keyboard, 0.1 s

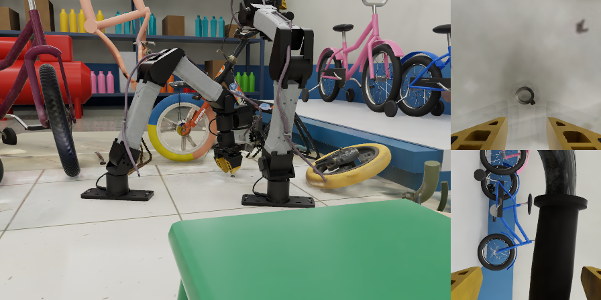R 194 -164 1364, 72 -1 69, -5 -100 3, 75. L 17 334 1288, 11 99 5, 64 -3 -77, 29. Camera 361, 0 20 98, 100 -1 0

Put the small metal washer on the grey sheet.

R> d2 w2
